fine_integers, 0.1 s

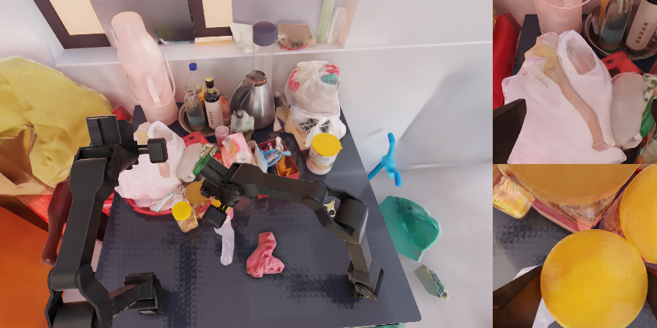R 261 94 93, 20 32 -93, 85 -53 0, 62. L 354 305 296, 77 -1 -63, -1 -100 0, 86. Camera -125 28 877, 56 -3 -83, -7 -100 -2
26082,9448,9332,-25474,-14150,-5005,6249,35436,30468,29603,28340,-69,13398,8600

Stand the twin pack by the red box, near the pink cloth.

26053,9383,10155,-25448,-14167,-5036,2176,35445,30469,29625,28333,-62,13411,8600
